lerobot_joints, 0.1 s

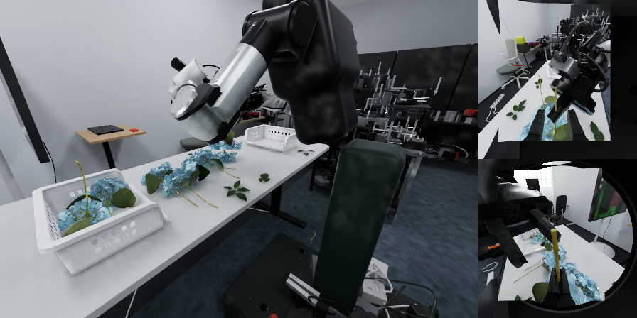R joints -27 -26 19 -118 -64 46 -124, 370 40 331, 41 88 -24, 91 -42 0, 0. L joints -26 45 -2 -123 91 59 131, 356 67 384, 30 -89 -35, -95 -30 -5, 35. Camera -301 685 451, 62 -70 -37, -75 -66 0
{"right_j1.pos": -26.7, "right_j2.pos": -25.6, "right_j3.pos": 19.2, "right_j4.pos": -117.7, "right_j5.pos": -64.1, "right_j6.pos": 45.9, "right_j7.pos": -124.4, "right_grip.pos": 0, "left_j1.pos": -26.0, "left_j2.pos": 44.5, "left_j3.pos": -2.0, "left_j4.pos": -123.4, "left_j5.pos": 90.6, "left_j6.pos": 58.9, "left_j7.pos": 131.3, "left_grip.pos": 40}

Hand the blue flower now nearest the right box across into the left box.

{"right_j1.pos": -26.7, "right_j2.pos": -25.6, "right_j3.pos": 19.2, "right_j4.pos": -117.7, "right_j5.pos": -64.1, "right_j6.pos": 45.9, "right_j7.pos": -124.4, "right_grip.pos": 0, "left_j1.pos": -28.8, "left_j2.pos": 42.0, "left_j3.pos": -6.0, "left_j4.pos": -121.8, "left_j5.pos": 86.8, "left_j6.pos": 57.6, "left_j7.pos": 130.2, "left_grip.pos": 40}
